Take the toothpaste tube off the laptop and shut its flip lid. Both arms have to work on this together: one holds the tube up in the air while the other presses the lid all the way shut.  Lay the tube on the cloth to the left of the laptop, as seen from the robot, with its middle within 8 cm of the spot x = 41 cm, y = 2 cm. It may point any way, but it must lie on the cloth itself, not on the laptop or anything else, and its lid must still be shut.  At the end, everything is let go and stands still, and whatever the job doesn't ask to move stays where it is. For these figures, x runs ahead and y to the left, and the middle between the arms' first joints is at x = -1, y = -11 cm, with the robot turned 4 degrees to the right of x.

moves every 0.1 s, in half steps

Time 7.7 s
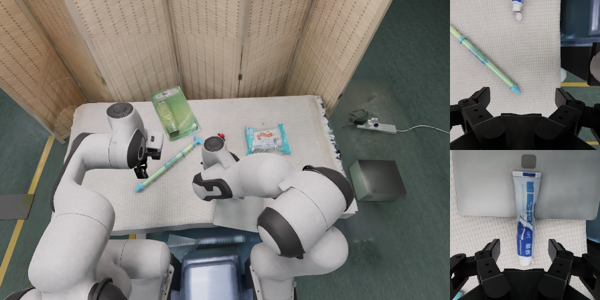C560 R494771363500600500486500401064e543632290 L431724360499600500501500400085e430638241

R490514503
R492512503
R492512503
R492510503
R494508502
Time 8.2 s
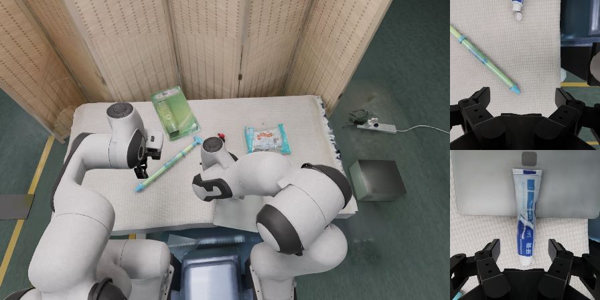C560 R493773364500600500485500401064e543632292 L431724360499600500501500400085e430638241

R496506502
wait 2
R504496500
R504496500
R504496500
R504496500
R504496500
R504496500
R504496500
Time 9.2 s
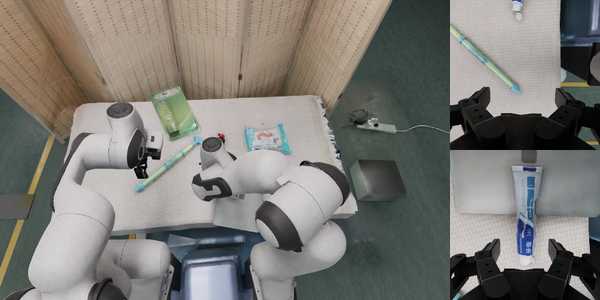C560 R492774364500600500485500401064e542633294 L431724360499600500501500400085e430638241

R500508500 L500500500500500500460
R498518500 L500500500500500500460
R490546497500502500500 L500500500500500500460
R484568495 L500500500500500500460
R484570493 L500500500500500500460
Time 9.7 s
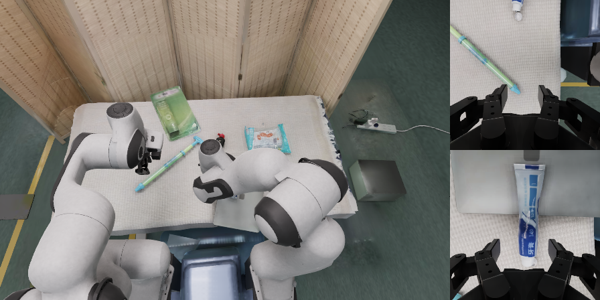C560 R491777364501600502485502401064e542633297 L431724360499600500501500400034e430638241

R485574491496502504500 L500500500500500500460
R488568495 L500500500500500500473
R492560501 L500500500500500500488
R494544504
R494540504
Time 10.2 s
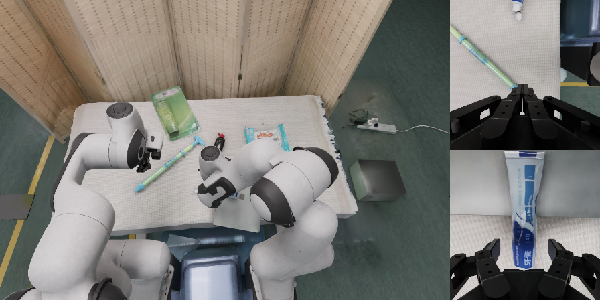C560 R490786363500600501485501401064e541637307 L431724360499600500501500400001e430638241

R492534501
R492534501
R492534499
R492532499
R492532501
